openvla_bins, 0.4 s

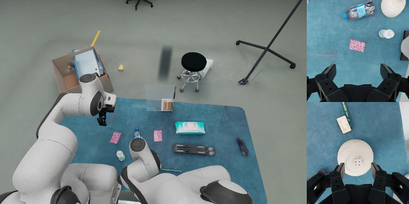R -68 367 995, 0 55 84, -40 77 -50, 52. L -271 92 950, 1 59 81, -3 81 -59, 85. Camera 1136, 0 -56 -83

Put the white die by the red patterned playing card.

128 133 137 127 127 127 157 128 128 128 128 128 128 255
